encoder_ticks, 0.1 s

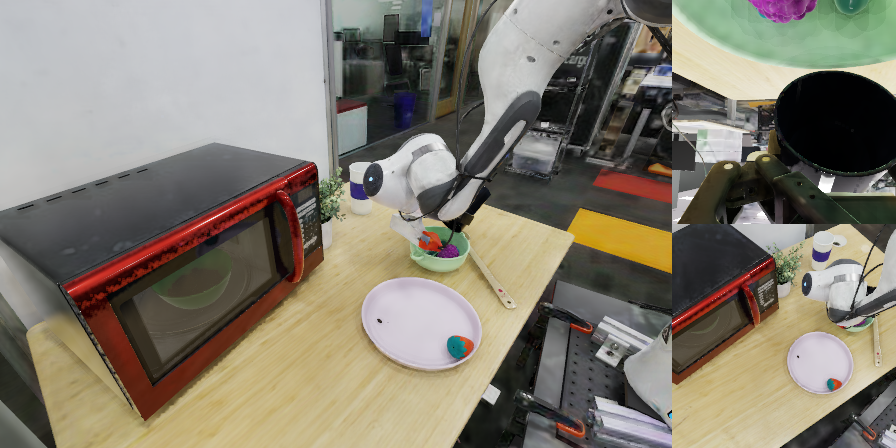R joints -7 27 4 -121 -59 104 148, 446 -225 113, -34 -80 -50, 92 -39 -1, 72. Camera 273 581 554, 50 -69 -53, -81 -58 0
1966,2357,2096,666,1372,3234,3737,72

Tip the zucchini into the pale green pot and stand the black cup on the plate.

1962,2323,2094,637,1346,3253,3730,32
